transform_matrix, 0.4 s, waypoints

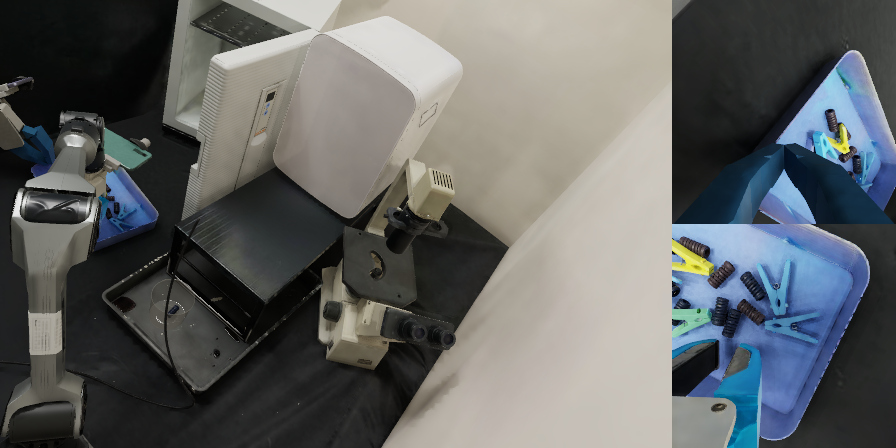R 312 102 23, 15 21 -96, 26 -95 -17, 19. L 329 276 47, 46 -37 -81, 53 -61 58, 0. Camera -109 -565 900, 71 23 -67, 57 -75 35
right matrix: 0.953 0.261 0.155 0.312 0.226 -0.950 0.214 0.102 0.203 -0.169 -0.964 0.023; gripper: 0.019
left matrix: 0.714 0.529 0.459 0.329 0.695 -0.615 -0.373 0.276 0.085 0.585 -0.807 0.047; gripper: 0.000

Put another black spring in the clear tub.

right matrix: 0.954 0.252 0.164 0.319 0.214 -0.952 0.219 0.105 0.212 -0.174 -0.962 0.012
left matrix: 0.719 0.529 0.450 0.327 0.689 -0.625 -0.366 0.278 0.088 0.573 -0.815 0.044
